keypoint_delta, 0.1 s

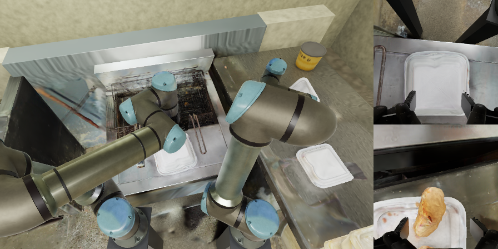R 356 886 744, -1 98 21, -6 -21 98, 87. L -71 779 470, 2 100 -7, -96 0 -29, 69. Camera 982, -1 82 57, 100 1 0

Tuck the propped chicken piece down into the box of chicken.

R502519494502500518485492505 L500500500
